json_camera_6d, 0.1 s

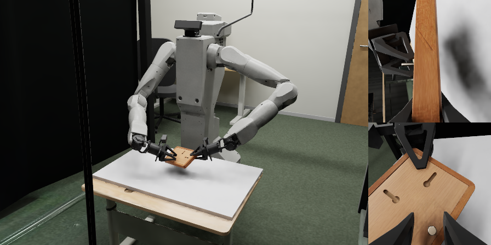R -53 183 1754, 93 35 11, -12 56 -82, 33. L 46 180 1757, -92 35 16, 38 80 46, 22. Camera 871, 0 -94 -34
{"right": {"position": [-0.053, 0.183, 1.754], "rotation": [0.349, -0.749, -0.564, -0.118, 0.562, -0.819], "gripper": 0.033}, "left": {"position": [0.046, 0.180, 1.757], "rotation": [-0.036, -0.489, 0.872, 0.381, 0.800, 0.464], "gripper": 0.022}}

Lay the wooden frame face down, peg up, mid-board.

{"right": {"position": [-0.053, 0.183, 1.754], "rotation": [0.348, -0.749, -0.564, -0.118, 0.562, -0.819], "gripper": 0.016}, "left": {"position": [0.047, 0.179, 1.757], "rotation": [-0.035, -0.489, 0.872, 0.381, 0.800, 0.464], "gripper": 0.012}}
